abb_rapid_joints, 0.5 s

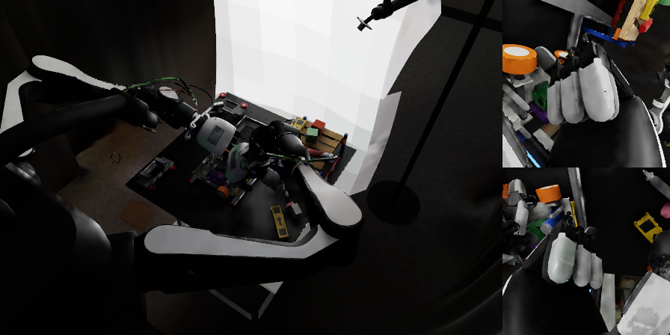R joints -10 -66 63 31 -56 -152, 389 -124 65, -11 -43 -89, 11 -90 42, 79, tips 33 122 72, 35 19 80, 23 74 6, 39 72 -7, 54 70 -19. L joints 28 -72 79 89 -43 28, 459 47 32, -8 -5 -100, -3 -100 6, 32, tips 36 -102 74, 36 -44 77, 19 -74 13, 34 -73 -1, 49 -73 -14. Camera -164 -429 899, 55 34 -77, 53 -85 0
T_ROB_R: MoveAbsJ [-10.2,-65.9,62.8,31.3,-55.8,-152.1], vmax, fine, tool0;
T_ROB_R: g_MoveTo 79.0;
T_ROB_R: Set_thumb [32.8,122.4,72.2];
T_ROB_R: Set_index [35.0,18.7,79.6];
T_ROB_R: Set_middle [23.1,74.3,5.8];
T_ROB_R: Set_ring [38.7,72.4,-6.9];
T_ROB_R: Set_little [54.2,70.5,-19.4];
T_ROB_L: MoveAbsJ [28.4,-72.5,79.2,88.7,-43.3,27.8], vmax, fine, tool0;
T_ROB_L: g_MoveTo 32.3;
T_ROB_L: Set_thumb [35.6,-102.5,74.2];
T_ROB_L: Set_index [35.8,-44.2,77.3];
T_ROB_L: Set_middle [19.3,-73.6,13.4];
T_ROB_L: Set_ring [34.0,-73.2,-0.6];
T_ROB_L: Set_little [48.5,-72.9,-14.3];

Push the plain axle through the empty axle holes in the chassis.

T_ROB_R: g_MoveTo 84.9;
T_ROB_R: Set_thumb [32.9,122.1,72.2];
T_ROB_R: Set_index [35.1,19.0,79.6];
T_ROB_L: MoveAbsJ [31.0,-72.0,79.9,81.7,-46.9,32.7], vmax, fine, tool0;
T_ROB_L: g_MoveTo 0.0;
T_ROB_L: Set_thumb [35.6,-102.8,74.3];
T_ROB_L: Set_index [35.8,-44.1,77.3];
T_ROB_L: Set_little [48.5,-72.9,-14.4];
